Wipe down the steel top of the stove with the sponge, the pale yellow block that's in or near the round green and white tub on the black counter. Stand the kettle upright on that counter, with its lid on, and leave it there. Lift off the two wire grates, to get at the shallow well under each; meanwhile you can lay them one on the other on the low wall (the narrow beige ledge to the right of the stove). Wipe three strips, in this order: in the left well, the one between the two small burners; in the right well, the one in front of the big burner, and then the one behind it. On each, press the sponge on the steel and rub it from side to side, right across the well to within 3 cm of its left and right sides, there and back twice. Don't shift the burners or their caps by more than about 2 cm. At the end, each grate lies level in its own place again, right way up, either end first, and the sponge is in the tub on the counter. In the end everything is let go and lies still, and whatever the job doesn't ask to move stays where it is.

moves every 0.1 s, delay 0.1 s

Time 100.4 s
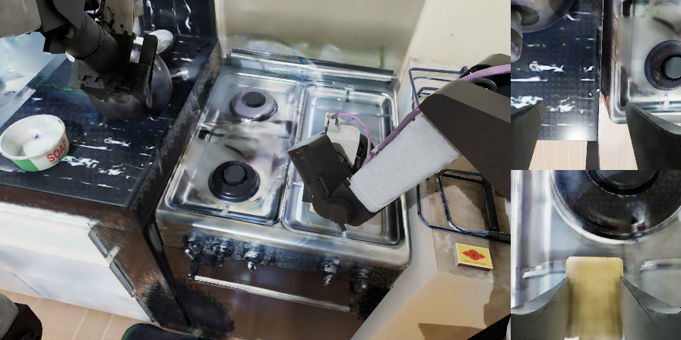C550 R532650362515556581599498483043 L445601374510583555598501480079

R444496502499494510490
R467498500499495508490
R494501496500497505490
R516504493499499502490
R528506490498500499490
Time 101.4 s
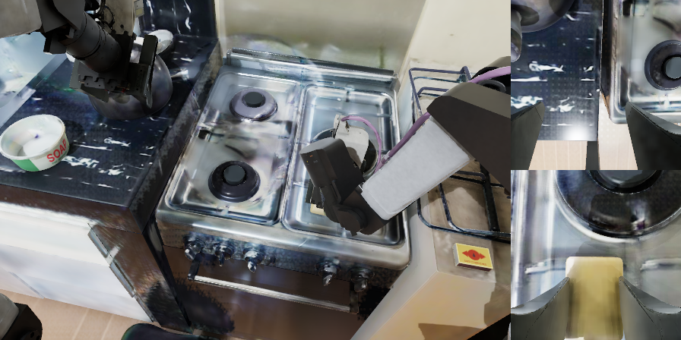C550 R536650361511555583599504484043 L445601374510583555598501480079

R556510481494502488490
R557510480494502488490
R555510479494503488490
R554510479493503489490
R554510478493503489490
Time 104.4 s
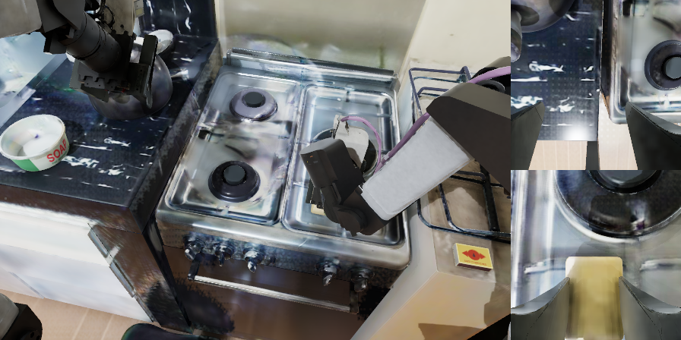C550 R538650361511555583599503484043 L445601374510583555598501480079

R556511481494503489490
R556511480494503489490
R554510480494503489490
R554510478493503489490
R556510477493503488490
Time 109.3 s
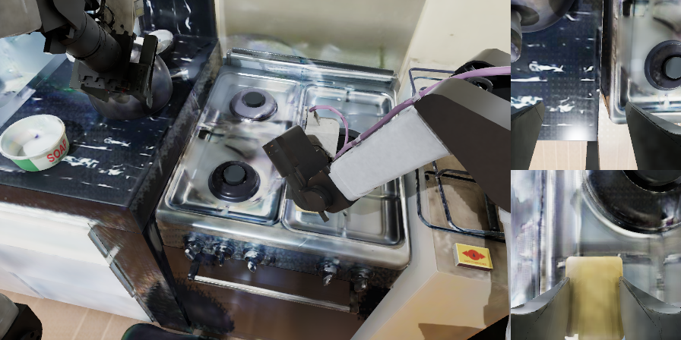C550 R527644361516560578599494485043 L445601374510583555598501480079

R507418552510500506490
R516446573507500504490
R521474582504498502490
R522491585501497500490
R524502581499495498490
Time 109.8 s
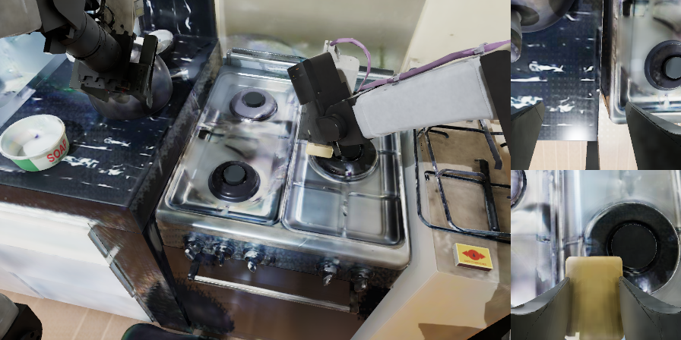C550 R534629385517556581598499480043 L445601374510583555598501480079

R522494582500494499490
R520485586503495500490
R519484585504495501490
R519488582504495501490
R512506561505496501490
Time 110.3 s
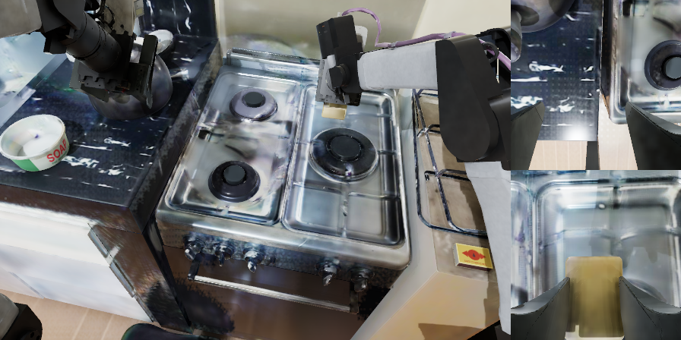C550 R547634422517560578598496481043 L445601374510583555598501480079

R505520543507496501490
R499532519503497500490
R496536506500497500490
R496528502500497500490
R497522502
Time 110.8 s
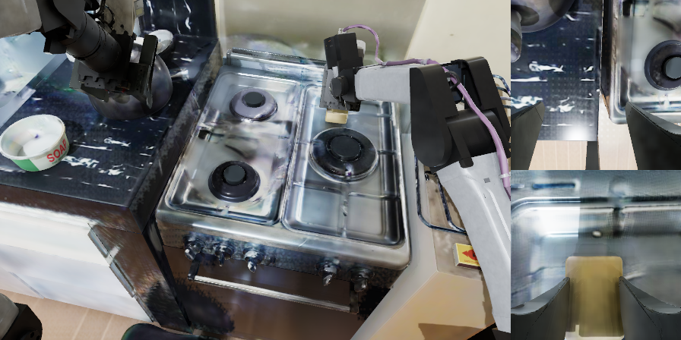C550 R550650429516560578598496482043 L445601374510583555598501480079

R498530494497498500490
R499542484491498499490
R500540484491498499490
R500539484491498499490
R500539484491498499490
R499539484491498499490
R499539484491498499490
R500539484491498499490
R500539484491498499490
R500539484491498499490
R478526489495494503490
R457513494499491507490
R445510496499491508490
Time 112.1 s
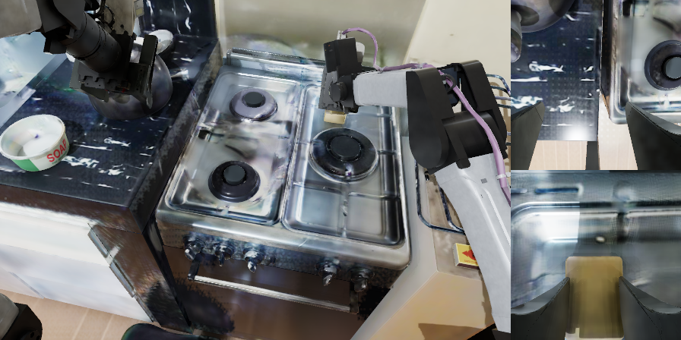C550 R550651431516557581598497483043 L445601374510583555598501480079

R433506497499490508490
R425503497498490508490
R435503496498491508490
R469507495499495505490
R493509494499496505490
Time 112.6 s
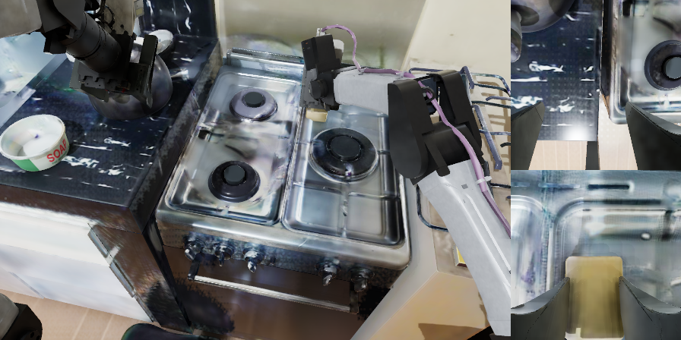C550 R538650432512558581599498486043 L445601374510583555598501480079

R507511492499497503490
R506509491497497503490
R518510489496498500490
R532511488495500498490
R545513487494502496490
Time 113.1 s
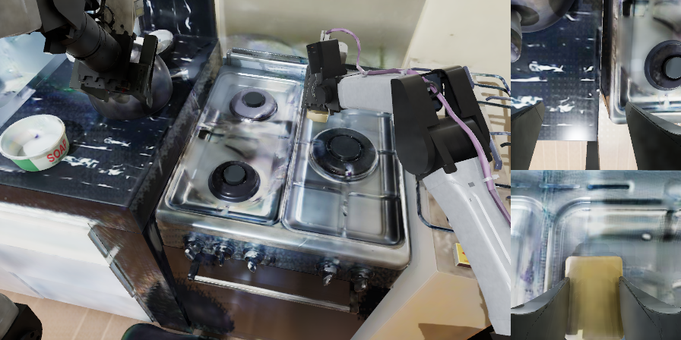C550 R539651431508555583599503489043 L445601374510583555598501480079

R544513489495503495490
R551514489495505493490
R557514487495506492490
R564514486494507491490
R557514487494506491490
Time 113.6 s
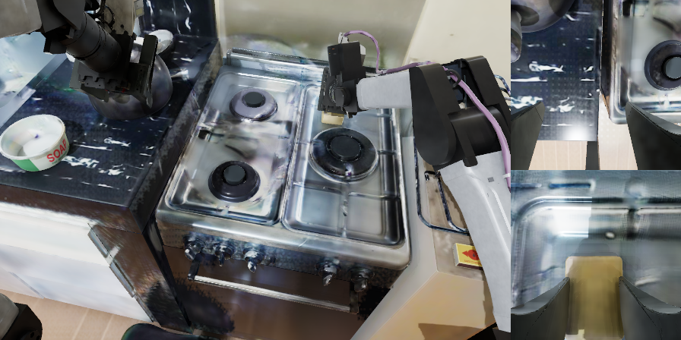C550 R551651429510556582599502487043 L445601374510583555598501480079

R558515486494506491490
R558515484494506491490
R563514482493507491490
R557514483493507491490
R558514482493507491490
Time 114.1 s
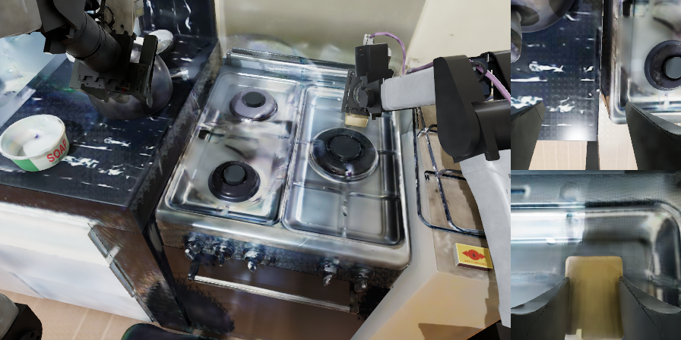C550 R565652428515556581598499482043 L445601374510583555598501480079

R559514480494507490490
R564514478493507490490
R554514480493507491490
R526513486493504493490
R507512490494503494490
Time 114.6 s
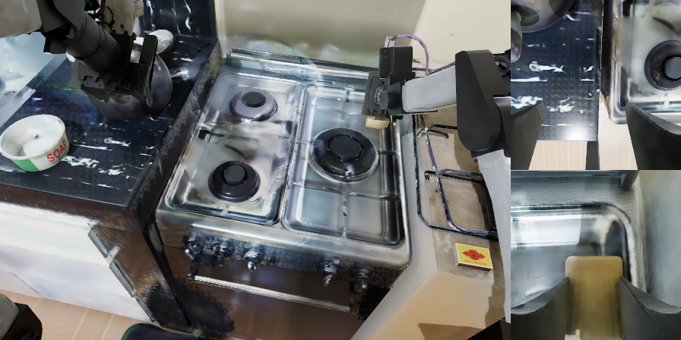C550 R576652426519556581598496480043 L445601374510583555598501480079

R493511494495502496490
R494511495495502496490
R483511498497501497490
R468512501497499500490
R455511503498497502490
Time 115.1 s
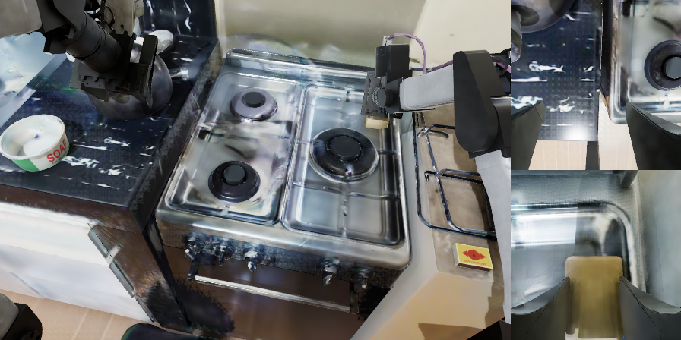C550 R576652426522557579597492478043 L445601374510583555598501480079

R455511503499496503490
R446512502499494505490
R440511502498492507490
R434511503498492508490
R441511501498492508490
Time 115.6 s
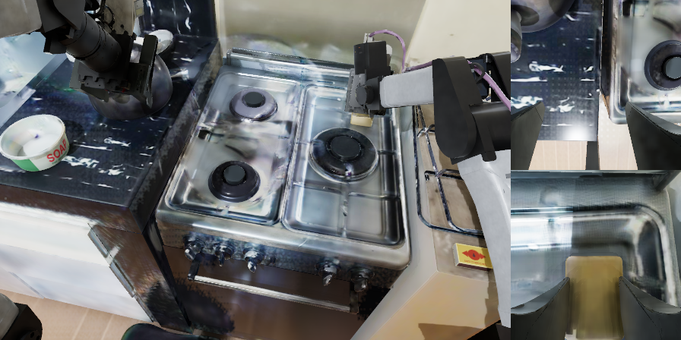C550 R563651429521557580598492479043 L445601374510583555598501480079

R440511500499492508490
R439511499499492508490
R434510500498492508490
R441511498498492507490
R439511497498492508490
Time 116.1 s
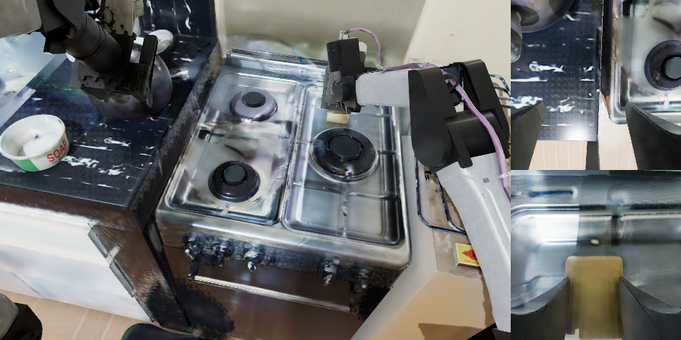C550 R550651431515557581599497484043 L445601374510583555598501480079

R439510496498492508490
R435509497498492509490
R443510495498492508490
R471512492498495505490
R492514491498496504490
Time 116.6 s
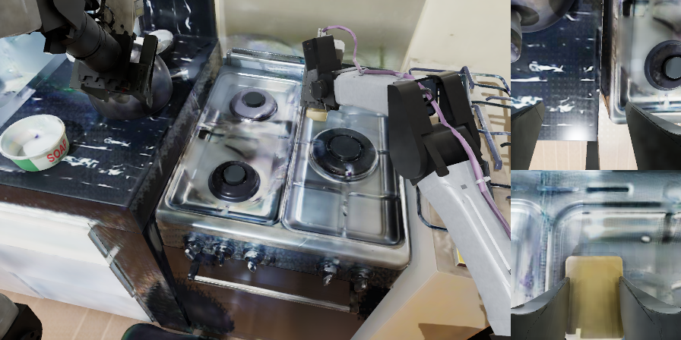C550 R538651432512557581599499486043 L445601374510583555598501480079

R506516489498497503490
R505515488496496502490
R518516486494498500490
R531518485493500497490
R545519485493502495490
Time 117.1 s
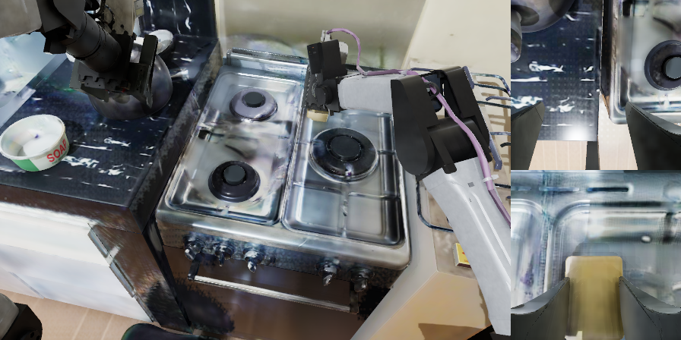C550 R539651431507555583599504489043 L445601374510583555598501480079

R544519487494503494490
R553519486493505493490
R560519485493506492490
R567520484493507491490
R559519485493507491490
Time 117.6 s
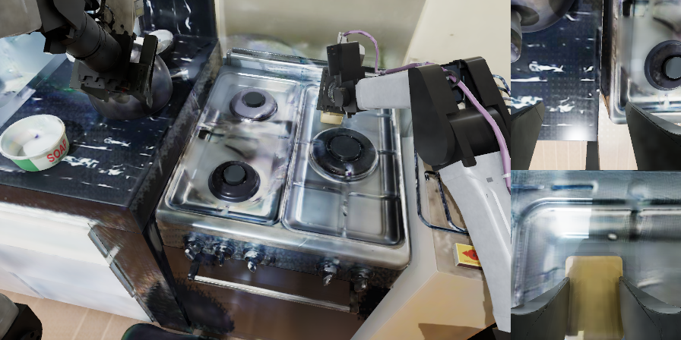C550 R549651430509555583599503488043 L445601374510583555598501480079

R559519484493507491490
R560519482493507491490
R566519480492507490490
R559519481492507491490
R560518480492507490490
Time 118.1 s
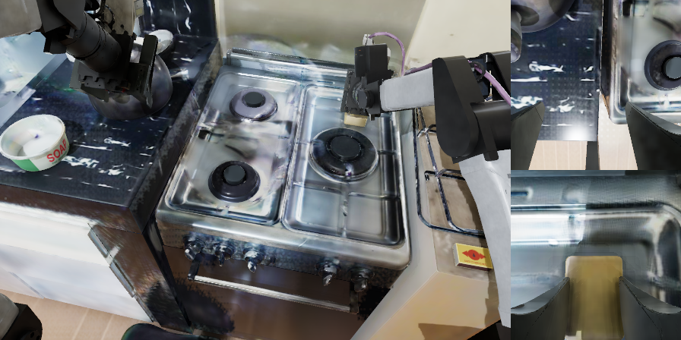C550 R567652428516555582598499482043 L445601374510583555598501480079

R560518478492507490490
R566518476492508490490
R556518478492507491490
R528517484492504493490
R506516488493503494490
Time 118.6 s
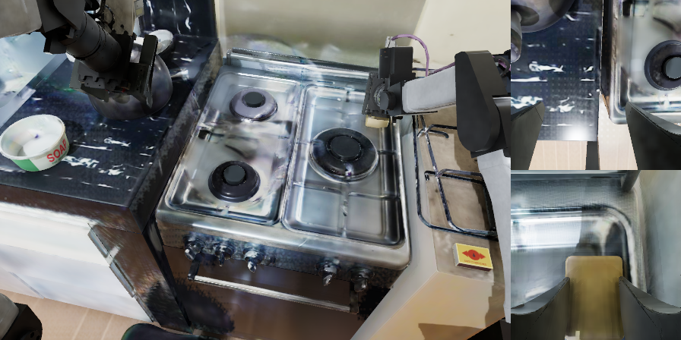C550 R576652427519555581598496480043 L445601374510583555598501480079

R493513493494502495490
R494514493494502495490
R483513497496501497490
R468514499497499500490
R455514501497497502490
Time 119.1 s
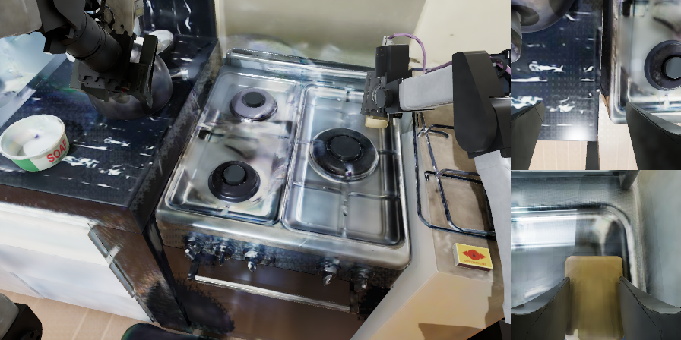C550 R576652426523556579597492478043 L445601374510583555598501480079

R454514501498495503490
R444514501498493506490
R438514501498492507490
R432513502498491508490
R440514500498491507490
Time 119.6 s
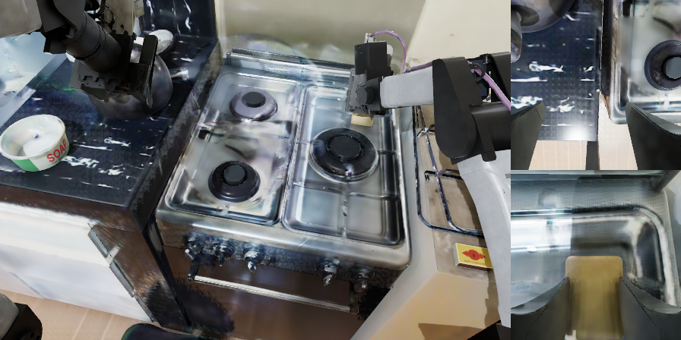C550 R564651429522556580597492479043 L445601374510583555598501480079

R439514498497492508490
R438513498497492508490
R433512499498491509490
R439513497498492508490
R438512496498492508490
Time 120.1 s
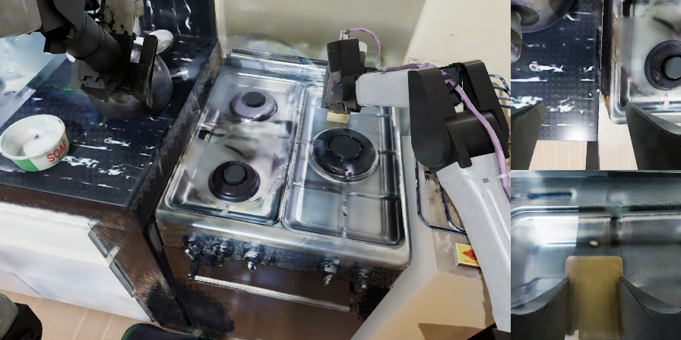C550 R548651431515556582599497484043 L445601374510583555598501480079

R437512496497492508490
R435511496497491508490
R442512494498492508490
R466514493498495504490
R479516493497497503490
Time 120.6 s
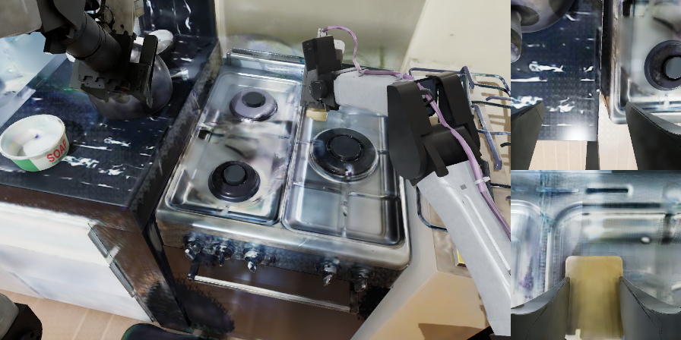C550 R538651433512557582599499485043 L445601374510583555598501480079

R485516493497498502490
R489517493497498501490
R493518493497499500490
R495519493497500499490
R498520493497500498490
R501520493496500498490
R503521493496501497490
R506521493496502497490
R506522493496502497490
R506522493496502497490
R505522493496501497490
R505522493496501497490
R505522493496501497490
R500500500500500500490
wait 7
R502484502500501499490
R504468505501502497490
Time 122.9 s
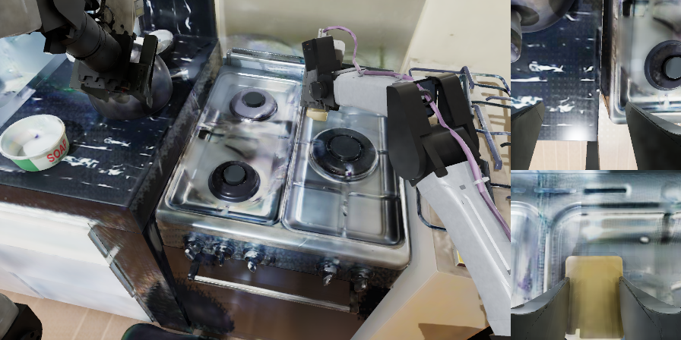C550 R539651433513557581599499485043 L445601374510583555598501480079

R505442508503502498490
R504417512508502500490
R489412501509501501490
R474409488509501502490
R453413476511501503490
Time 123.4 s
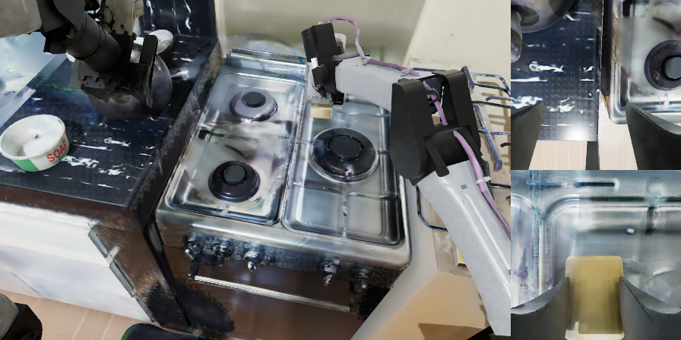C550 R540645429517563576598493484043 L445601374510583555598501480079

R430424467513501504490
R419442457511501504490
R422455452509502504490
R431465456508504505490
R438467462509506505490
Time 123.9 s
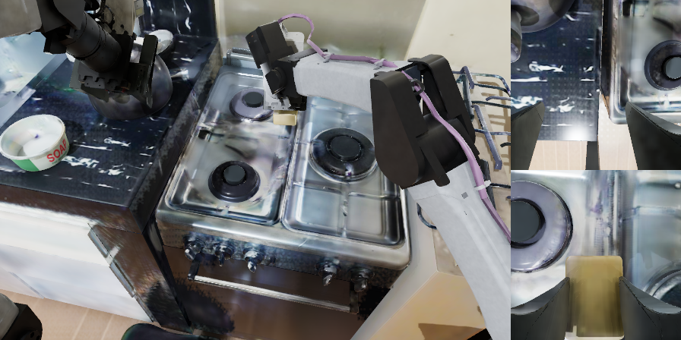C550 R513637411515562577599490489043 L445601374510583555598501480079

R457487477510507506490
R472509489509506505490
R490521499507506504490
R501530499503505501490
R503526500503504501490
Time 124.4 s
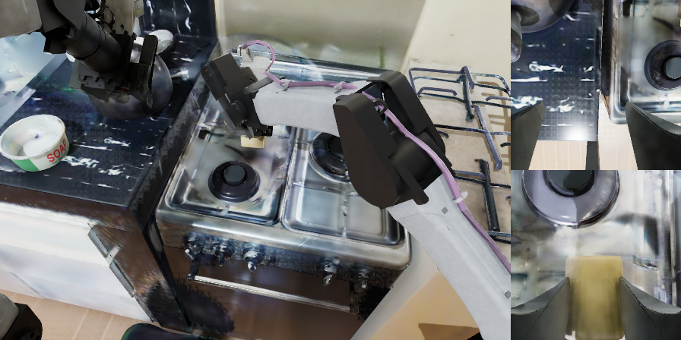C550 R498644400515560579599493487043 L445601374510583555598501480079

R501516502503503502490
R502517498500502500490
R504525493497500499490
R504524493496500499490
R504524492496500499490
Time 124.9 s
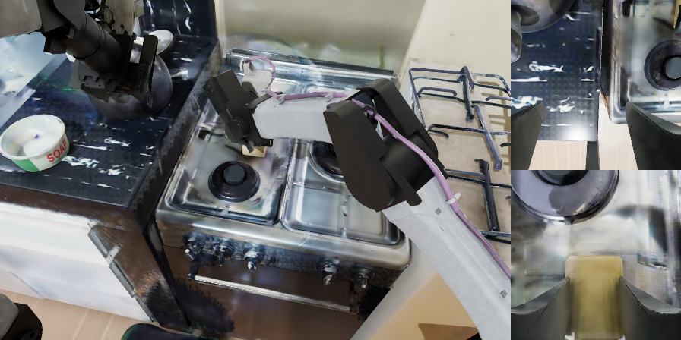C550 R499649401516557580599494484043 L445601374510583555598501480079

R503523492495500499490
R503523491495499499490
R503523492495499499490
R503523492495499499490
R503523491495499499490
R503523491495499499490
R501512495498500499514
R500501500500500500500
R501501500500500500528
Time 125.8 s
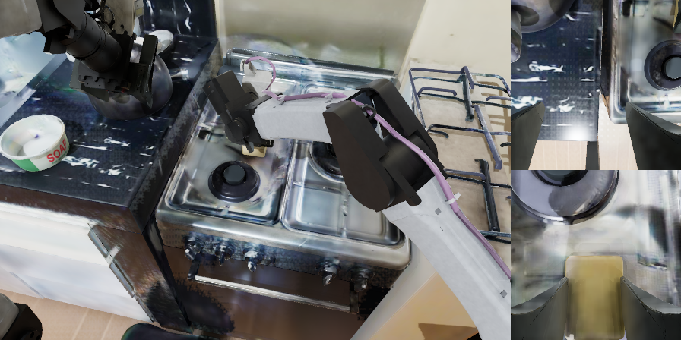C550 R499651401517557580598494484055 L445601374510583555598501480079

R499497501500500501518
R498497500500500501510
R497497500
R498497500
R498497500
R495468504502499503500
R492438508505499505500
R497414507505499506500
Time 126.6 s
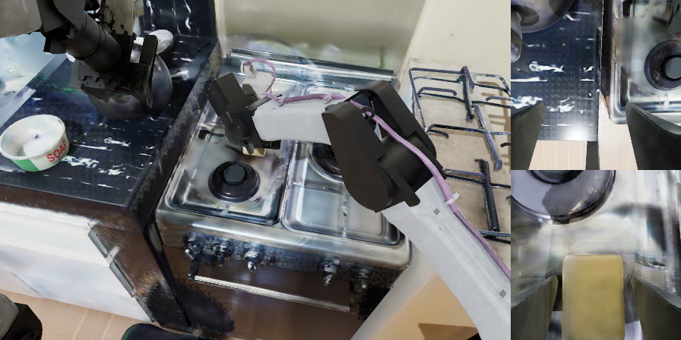C550 R500650400519559579598491483073 L445601374510583555598501480079

R502392508506499508500
R521387506509499510500
R543392504511499511500
R565408496509500508500 L510498508502500501500
R573425491506499504500 L520497516504499501500
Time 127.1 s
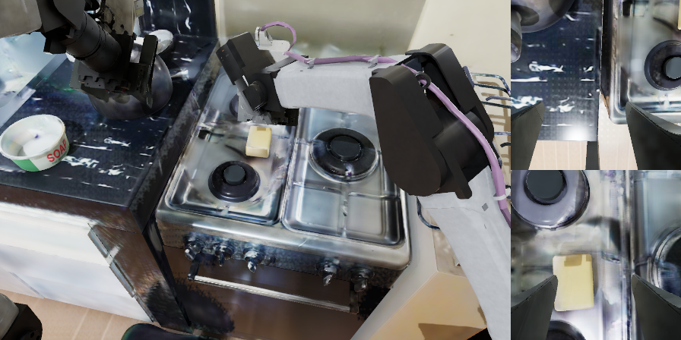C550 R510629397516560579599494484073 L446601374510583555598501480079

R571434488505498503500 L540505524504499501500
R568433487506497503500 L552513529503498500500
R568434486508496503500 L560522530502497500505
R570436486510495503500 L562526530502495500505
R572448483512494502500 L562525529501494500500
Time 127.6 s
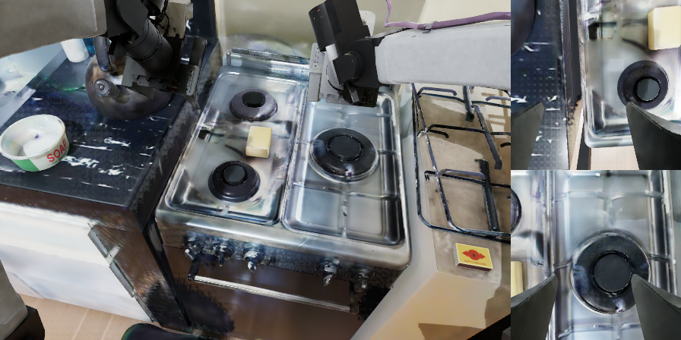C550 R543613391518560578598495481073 L466608383512582556597502476082

R573459481513492501500 L562524529501494500500
R573469478513491499500 L561524529502494500500
R572473477513490498500 L560527528501495501500
R570474478513489498495 L550532525501495501500
R569473478514488498495 L540536523503495500500
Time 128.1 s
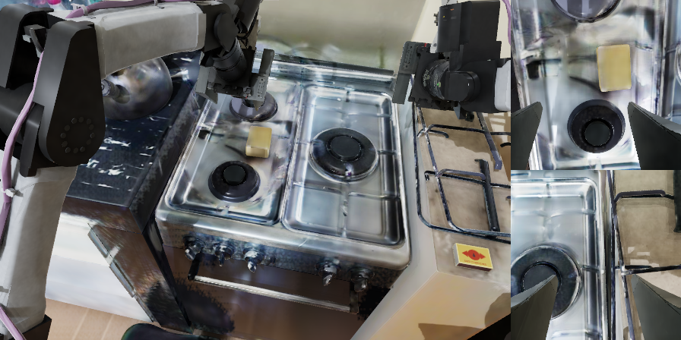C550 R579607383517550585598497481072 L495620394512582556597502476083

R566474479515487498494 L518547512501495501500
R563475480515486497500 L504556504499495502500
R546498485511486498500 L496550500498496502500
R529520490508486499500 L492548495496497503500
R508536496504488499500 L492541495496498503500
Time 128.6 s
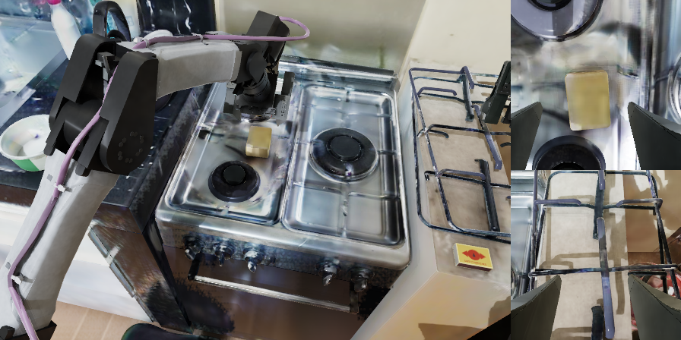C550 R612608374515539591599498484066 L503636398512581557598500479083

R494545498501490500500 L493536495497499502500
R493529501502493499500 L493526496498499501500
R496515504503496499500 L492520495497499502500
R499506507504498498500 L493516496497499502500
R500505509505499498500 L494514497497499502500
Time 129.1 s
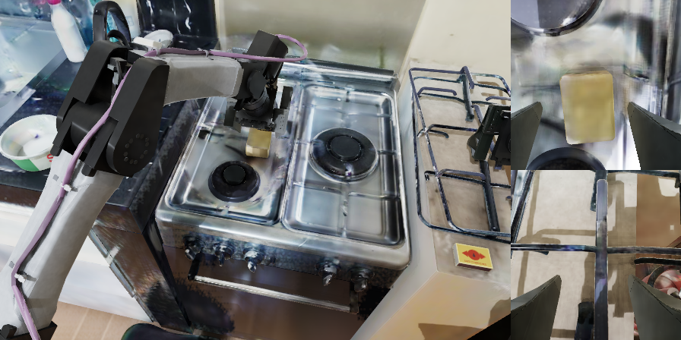C550 R612628373508541591600499492066 L503644398512581557598501479083

R500499507504499498500 L494514497497499502500
R501493504503499499500 L494513497498499502500
R501485505505499498500 L494511497
R501484505505499498500 L494510497
R500484505505499498500 L494510498
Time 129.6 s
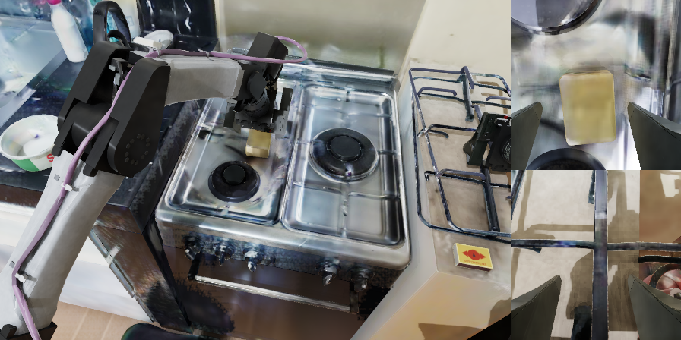C550 R612632374508541591600499492066 L503644397512582557598501479083

R500484505505499498500 L494510497
R500484505505499498500 L494510498
R501484505505499498500 L494510498
R501484505505499498500 L494510498
R501484505505499498500 L494510498
R500484505505499498500 L494510498
R500484505505499498500 L494510497
R500486504504499498500 L495510497
R500486503504499499500 L496507498
R500486504504499499500 L498504500
R500486504504499499500 L498503500
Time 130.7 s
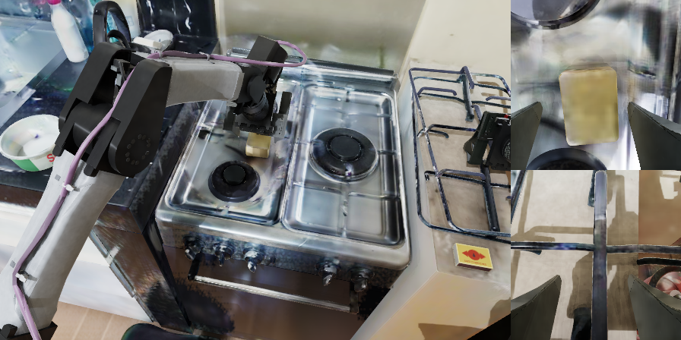C550 R612632374508540591600499492066 L502646397511583555598501479083

R500486504504499499500 L498503500
R500486504504499499500 L498502500
R499486504504499499500 L498503500
R499487504504499499500 L498503500
R499487503503499499500 L498503500
R500488503503499499500 L498503500
R500488503503499499500 L498502500
R500488503503499499500 L498502500
R500488503503499499500 L498502500
R499488503503499499500 L498502500
R499489503 L498502500
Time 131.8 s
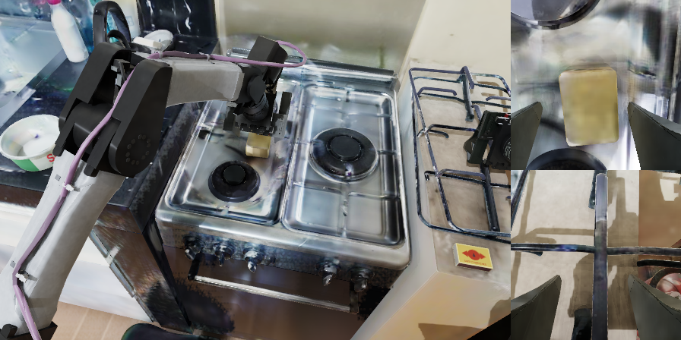C550 R612631374507539592600499493066 L502647397511583555598502479083

R500492502 L499502500
R500494501
R500495501
R500494502
R500494501
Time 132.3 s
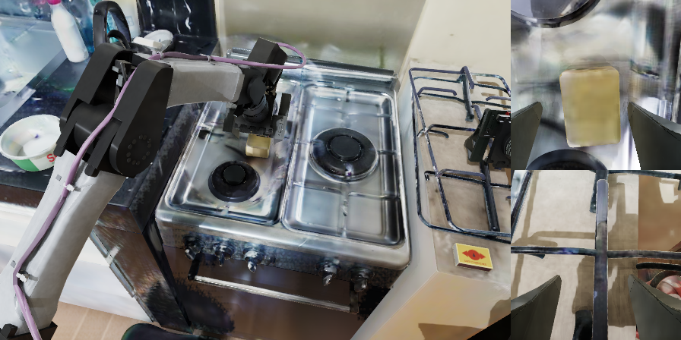C550 R612630375507538592600498493066 L502647396510583555598502479083

R500494501
R505489503504501498486 L500499500500499499471
R509484505506502496486 L500499500500500499471
R508485504506502497466 L500499500500500499460
R506491502503502498474 L500499500500500500475
R505494500502502499485 L500498500500500500485
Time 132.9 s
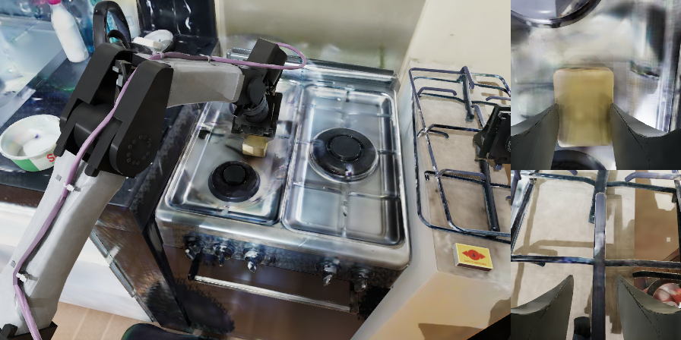C550 R613627376508534594600497493027 L502648397510583555598502480043

R505495500 L500498500500500500488
R505495500 L500498500500500500488
R505495500 L500498500500500500488
R505495500501502499474 L500498500
R505495500501502499474 L500498500
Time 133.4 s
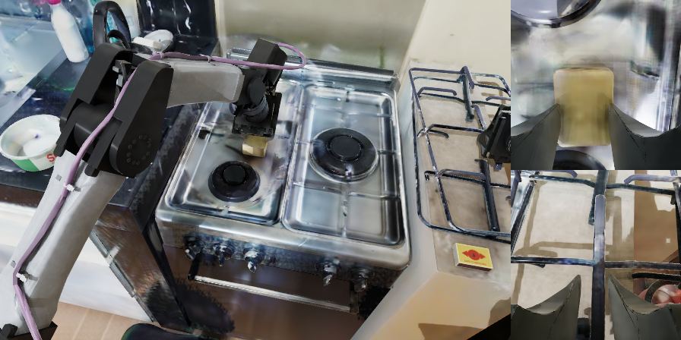C550 R613627376508533594600496492011 L502648397510583555598502480043

R504495500501501499489 L500498500
R502495500501501500495
R502495500501501500495
R502495500501501500494
R502495500
R502495500
R502495500 L503475503502501497490
R502495500 L506452506504502495490
R503462503508500497495 L507434507504502494490
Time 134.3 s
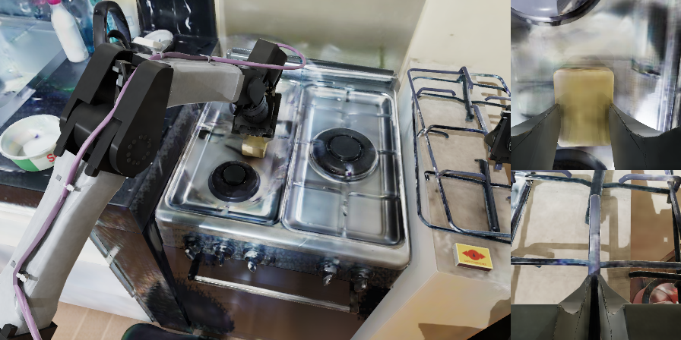C550 R614627376509534594600496492006 L501648395509584553598503480043

R504428506514499494495 L509418511507502493490
R506409511517499493495 L494410503508500493490
R508395519520499492495 L476410491507497495490
R506387518518498493495 L452427475506494496490
R503381514516498494495 L437449466506491497490
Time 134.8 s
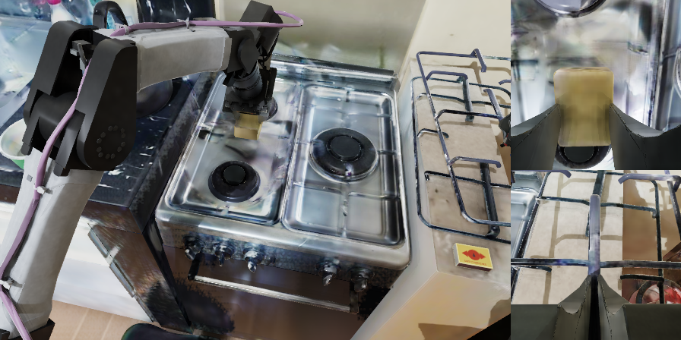C550 R614612374510532594599495491006 L496627391509584554598502481043

R482386515516500495495 L430469459505490498490
R462392519517501495495 L429476455503490498490
R439416524516503497495 L431476455503491497490
R425439526514504501495 L433473458504492496490
R423463528510507503495 L431473463504492496490
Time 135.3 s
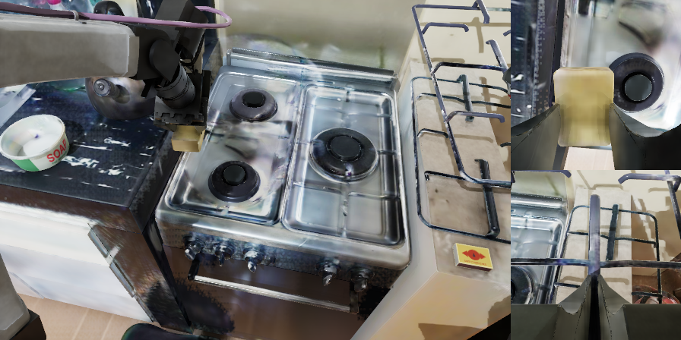C550 R595588377508528596600494493006 L463617370500583556600502497043

R429478528506511504495 L428477465502492497490
R434475529507514504495 L424479476502492498490
R435473528507516504495 L422481484502493499490
R433471527509516504495 L423482505502493499490
R431469528511516505495 L424483519501494499490
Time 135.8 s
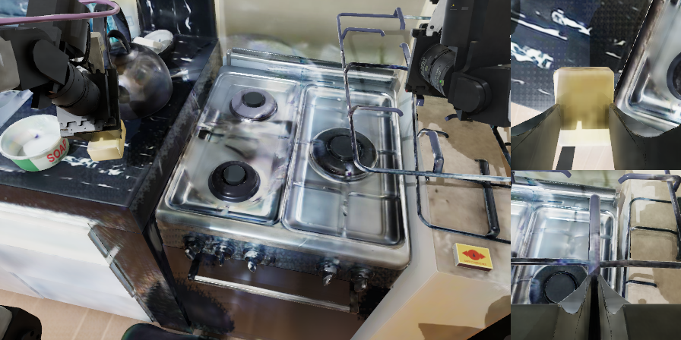C550 R564593382509535593600494492006 L432610362491582556599500516043

R430476527512514506495 L427482533502495499490
R430484525511513506495 L429478544504496499490
R430492524510512505495 L433484542503496500490
R428495523510511505495 L436490539502495501490
R426495523510510505495 L458508527
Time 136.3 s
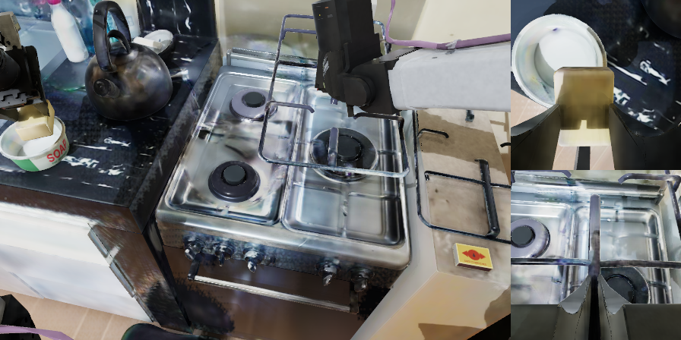C550 R532599389514535593599494487006 L399607373481583552594501533043

R426493522510510505495 L478522516
R426492521511510506495 L494516509502504500490
R426491520512510506495 L501511502500504499490
R437494518512510506495 L501506501500503499490
R448498515511509506495 L501503501500503499490
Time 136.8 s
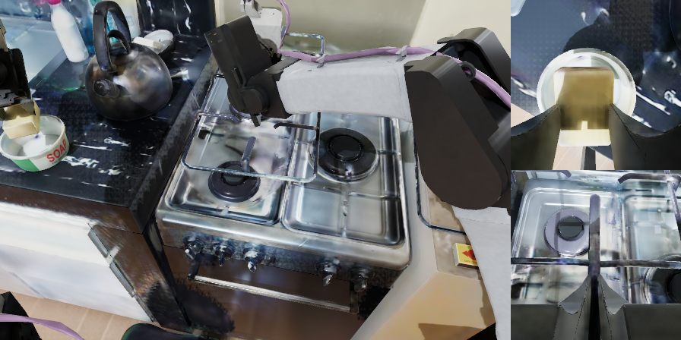C550 R500610395515535592599494486006 L390612378478583552593502535043

R471507511510509505495 L501503501500503499490
R489514509509510503495 L501503502501503499490
R499509508509510503495 L501503502
R501500507510509503495 L501503501
R500493507510508503495 L501503501
